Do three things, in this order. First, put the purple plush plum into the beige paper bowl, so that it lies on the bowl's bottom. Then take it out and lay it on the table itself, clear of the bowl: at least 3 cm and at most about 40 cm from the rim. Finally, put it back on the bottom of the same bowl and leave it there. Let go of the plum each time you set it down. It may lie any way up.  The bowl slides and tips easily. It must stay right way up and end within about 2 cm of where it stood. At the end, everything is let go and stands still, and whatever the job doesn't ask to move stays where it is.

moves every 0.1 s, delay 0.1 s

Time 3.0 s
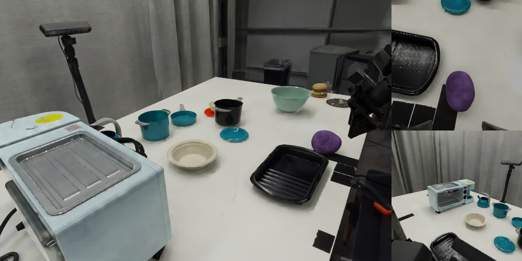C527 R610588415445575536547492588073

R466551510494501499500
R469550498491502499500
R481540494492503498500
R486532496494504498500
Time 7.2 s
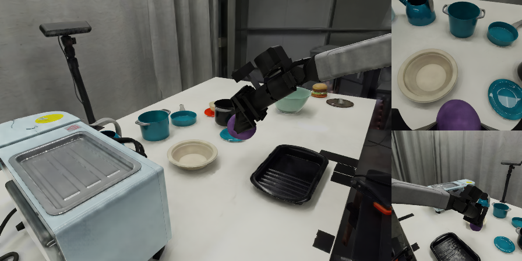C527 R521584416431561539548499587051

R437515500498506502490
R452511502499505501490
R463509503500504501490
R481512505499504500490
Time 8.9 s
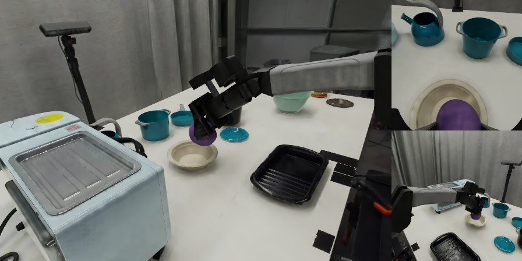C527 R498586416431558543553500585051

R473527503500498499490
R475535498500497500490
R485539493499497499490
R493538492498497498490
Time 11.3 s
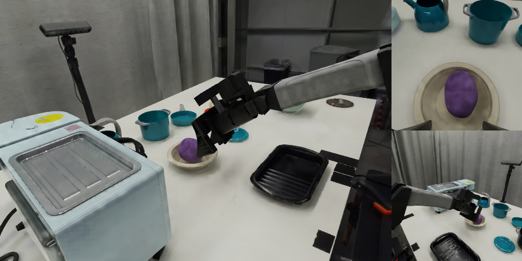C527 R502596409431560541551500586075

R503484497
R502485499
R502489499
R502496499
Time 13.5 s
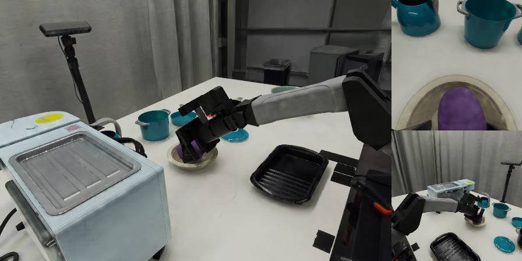C527 R490604416434557549558498581075

R493503509500504502460
R495505507500503501460
R497504506500503501474
R497500505500503501483
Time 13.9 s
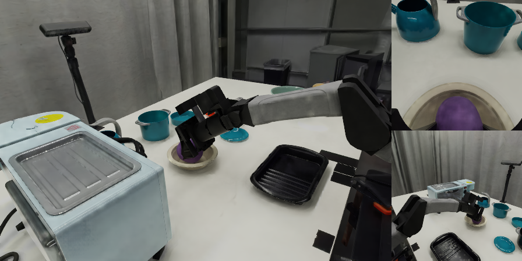C527 R489604418434556549559498581051

R500481504501503502483
R501461503502503504483
R503450500502503504490
R503438499503503505490
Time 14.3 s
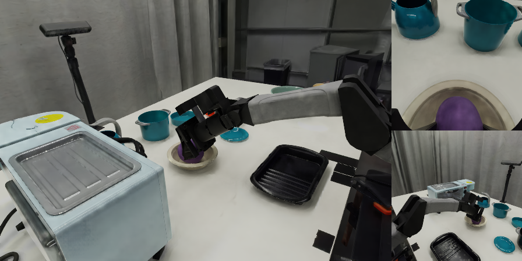C527 R491604416436560548559498581051

R501435500504503507490
R499436501505503508490
R497448502504502507490
R496459503504502507490
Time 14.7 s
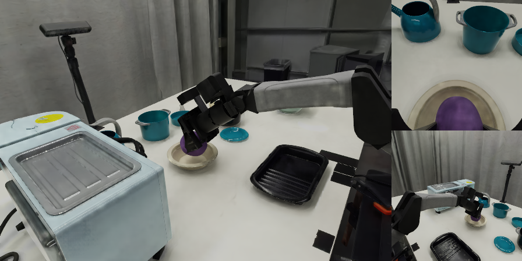C527 R493594415436560548559498581051

R496468503503502506490
R496471503503502505490
R496471503503502506490
R496470503503502506490
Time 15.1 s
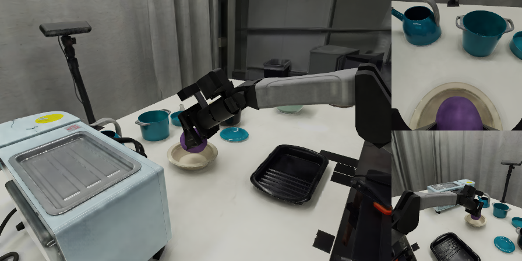C527 R493593415436560548559498581051

R496472503503502506490
R496476503503502505490
R497483502502502503490
R499494501
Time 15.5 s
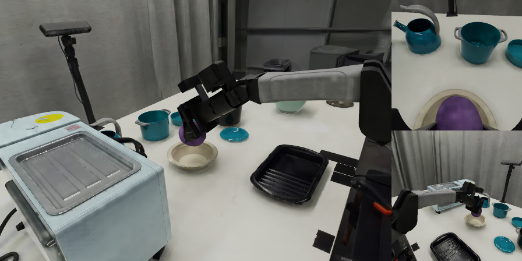C527 R491586416433554551560499580051

R500503499
R500508498
R500508498
R500508497
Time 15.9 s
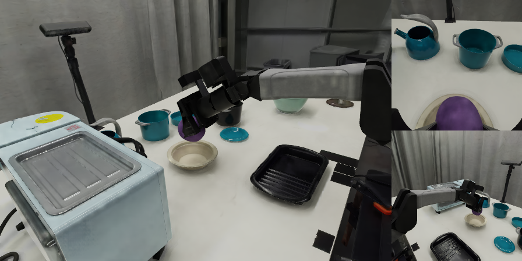C527 R491584417434554552561499579051

R500507498
R500507498
R500507498
R500506499
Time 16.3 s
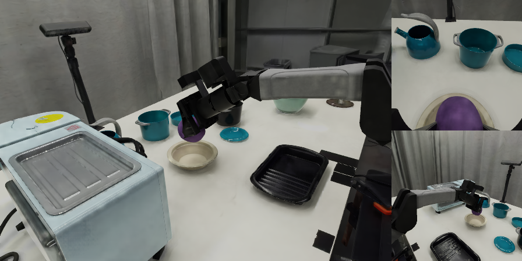C527 R491585416434554552561499579051

R501506499
R500506500
R500505500
R500505500
R505496484501497501490
R510487468501495502490
R516485445500491501490
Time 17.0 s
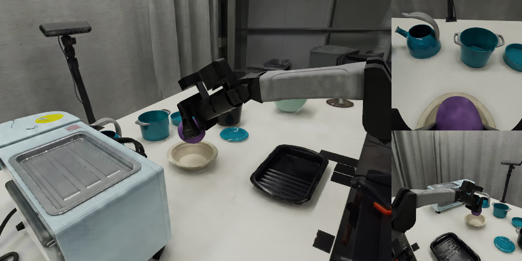C527 R493588413434555550560499580051

R514476433502488503490
R515479427502487504490
R517490427501488503490
R519511434500490500490
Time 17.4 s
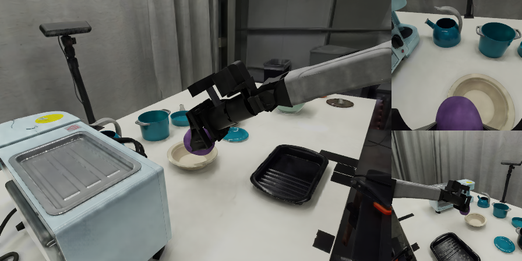C527 R498583390426552544551499586051

R519526441500492499490
R516546458499494496490
R514559472498496494490
R511550489498499495490
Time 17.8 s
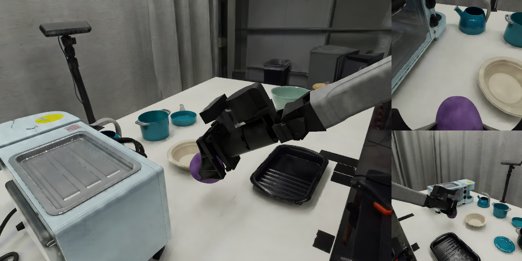C527 R502594373423552536542499591051

R509544496499500496490
R508538498499501496490
R508534498498501496490
R507526498498500496524
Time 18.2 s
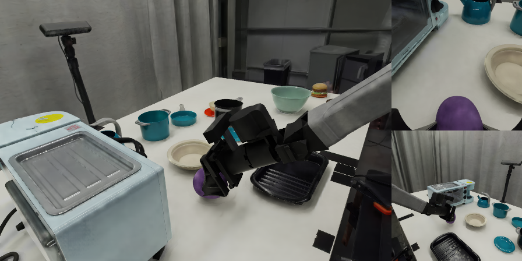C527 R503601372423553536542499591051

R506521498499500496524
R506514498499500497519
R506509499499500498500
R505492498500500500500
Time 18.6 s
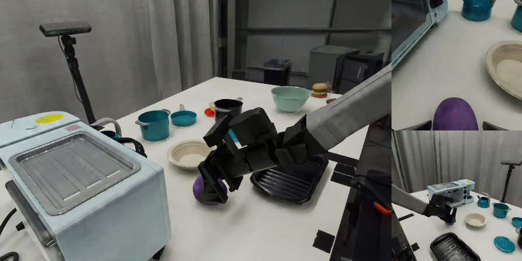C527 R503602372424553536542499591075

R505474498501500501500
R517471492500500501500
R525467488501500502500
R531474486
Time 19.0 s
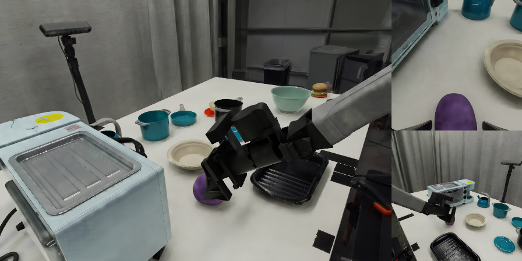C527 R507596370424554536542499591074

R532487485500500501500
R526500488
R519505491
R510505495500501499500
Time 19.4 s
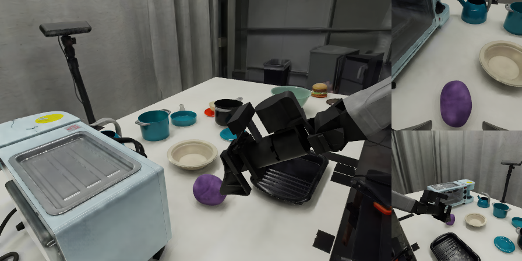C527 R515594366423553536542499591074

R506505497500501498500
R504502499
R504501499
R504501500
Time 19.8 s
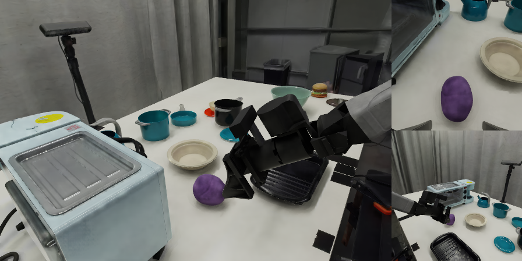C527 R515594366424554536542498591074

R503501499
R503501499
R503501499
R503501499
R503501499
R503501499
R502500499
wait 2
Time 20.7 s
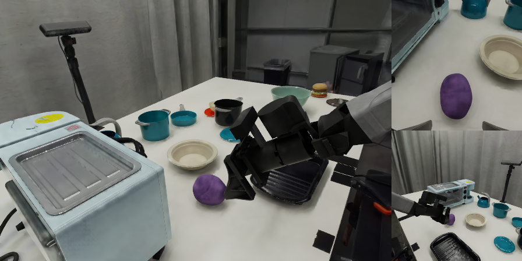C527 R516595366425555537543498590074

hold
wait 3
R484506506
R468511511
R460518517
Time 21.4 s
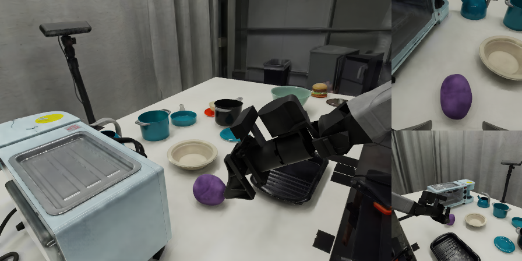C527 R513595367424554537543498590074

R461524519
R469523517
R472518517
R478511515
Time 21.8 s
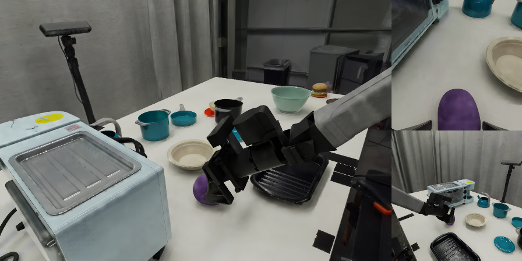C527 R504602370426556536543498590074

R482507514
R487505511500500502460
R489505510500499501460
R491503508500499501475
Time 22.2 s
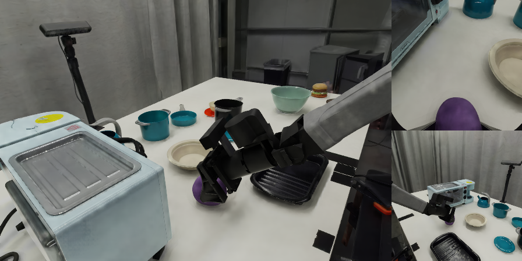C527 R502603371425555536543498590051

R491500508501499501484
R492484508501500502484
R493467508501500503484
R494456508501500504490
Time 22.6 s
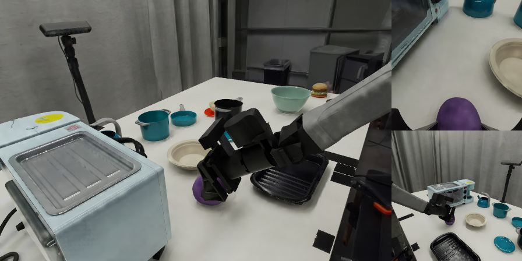C527 R502603371427558536543498590051

R494446509502499505490
R492446513503499506490
R493454515503500506490
R495469515502500505490
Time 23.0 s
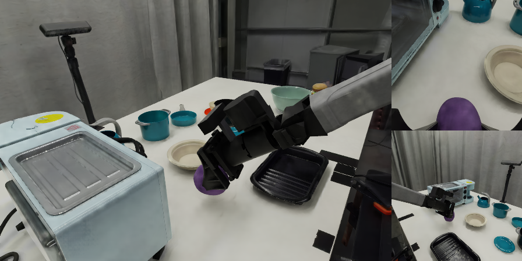C527 R503592371427557536543498590051

R496480513502500504490
R495485511501499504490
R495485510502499504490
R495484510502499504490
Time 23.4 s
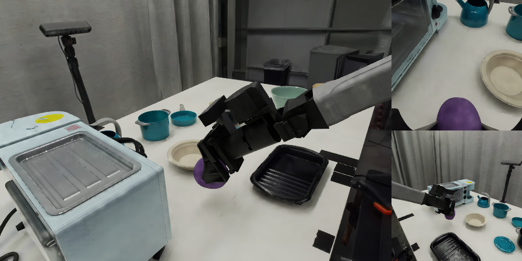C527 R503591372427557536543498590051

R495485510502499503490
R494485509502499503490
R495488505502499503490
R498496501
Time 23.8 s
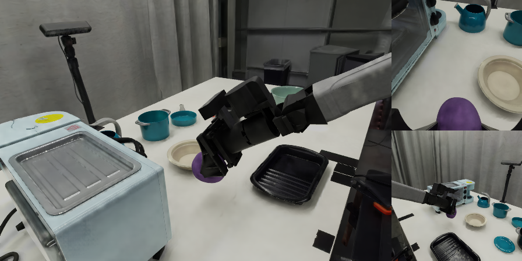C527 R502587374425555537543498590051

hold
hold
hold
R496508517498503498490
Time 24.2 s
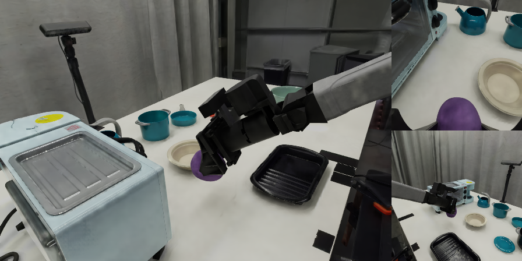C527 R502587374424554537542498591051

R492515534497505496490
R485515559497509497490
R484523571497511496490
R483533574496512496490
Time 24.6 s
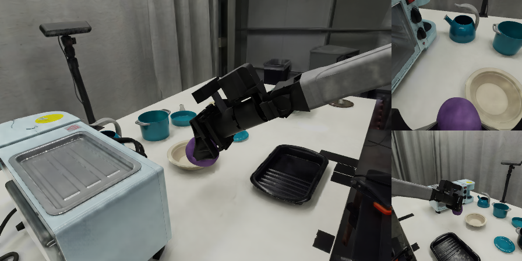C527 R497584391427554543550499587051

R482536572496511497490
R483545557496509498490
R486553543497507499490
R495564519495504496490
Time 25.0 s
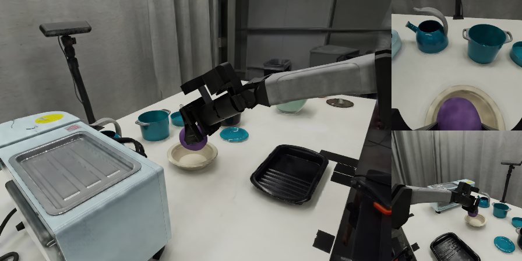C527 R492589414432553550559499581051

R500571504494502494490
R502562497494501495490
R504555495494501495490
R507550493494501494525
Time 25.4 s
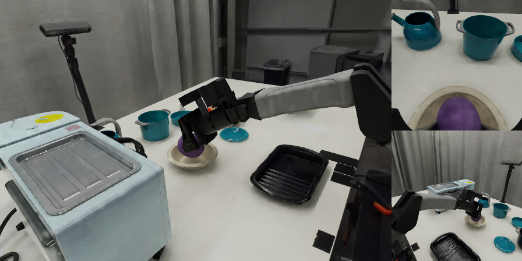C527 R490597416432552551559499581051

R507549493494501494525
R507542493494501495519
R507535494494501495500
R509520492494501495500
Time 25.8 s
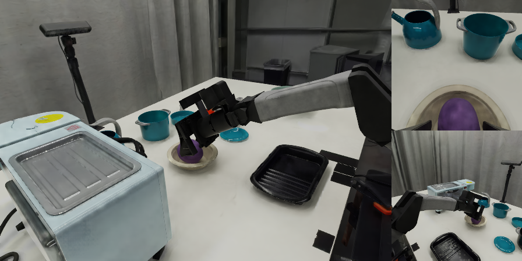C527 R490599416431552551559499581075

R511506491495501496500
R518492484496501498500
R524478478
R533469472499501501500
